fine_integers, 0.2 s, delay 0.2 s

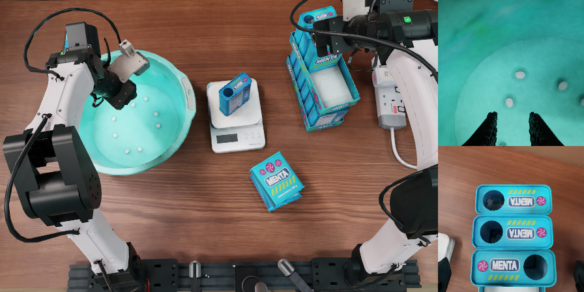R 481 -191 239, 57 17 -80, 28 -96 0, 88. L 427 272 84, 26 -22 -94, -69 -73 -2, 22. Camera 25 43 903, 30 1 -95, -1 -100 -2
48126,-19144,23925,-28697,-4090,-9436,8783,42675,27200,8445,27768,-11084,5038,2222

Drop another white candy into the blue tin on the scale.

48113,-19140,23923,-28697,-4102,-9437,8820,42426,28096,6222,28165,-9977,4943,2148
